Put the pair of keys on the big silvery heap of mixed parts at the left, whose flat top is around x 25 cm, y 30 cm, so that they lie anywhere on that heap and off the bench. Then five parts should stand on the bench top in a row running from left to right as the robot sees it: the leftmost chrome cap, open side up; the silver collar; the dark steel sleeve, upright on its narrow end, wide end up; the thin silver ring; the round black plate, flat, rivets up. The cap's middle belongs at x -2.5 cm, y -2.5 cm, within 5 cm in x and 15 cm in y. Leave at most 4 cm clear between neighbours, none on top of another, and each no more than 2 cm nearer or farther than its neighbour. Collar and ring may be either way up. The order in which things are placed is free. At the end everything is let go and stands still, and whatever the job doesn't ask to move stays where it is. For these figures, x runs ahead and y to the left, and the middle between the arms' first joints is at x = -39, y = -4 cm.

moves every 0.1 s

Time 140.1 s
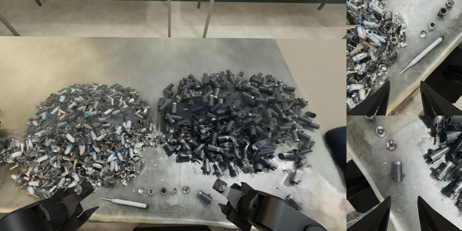C563 R541639250471594518556501583039e625579208 L443633249532591528565500424046e370567189

done
